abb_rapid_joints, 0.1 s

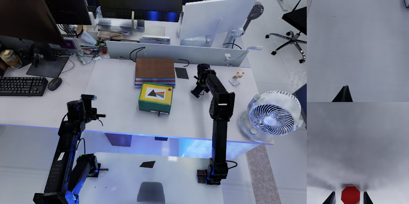R joints 3 141 120 -47 21 -134, 565 -329 15, 33 -35 -88, 72 69 0, 28. L joints 9 45 39 -36 6 7, 263 321 156, 70 0 -71, -1 -100 -1, 0. Camera -137 9 932, 52 1 -85, 5 -100 2
T_ROB_R: MoveAbsJ [2.9,141.1,120.2,-46.8,21.0,-133.5], vmax, fine, tool0;
T_ROB_R: g_MoveTo 28.4;
T_ROB_L: MoveAbsJ [9.5,45.4,38.7,-36.3,5.8,7.2], vmax, fine, tool0;
T_ROB_L: g_MoveTo 0.0;

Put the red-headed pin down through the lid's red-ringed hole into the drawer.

T_ROB_R: MoveAbsJ [2.9,141.0,120.0,-46.3,20.5,-133.9], vmax, fine, tool0;
T_ROB_R: g_MoveTo 27.0;
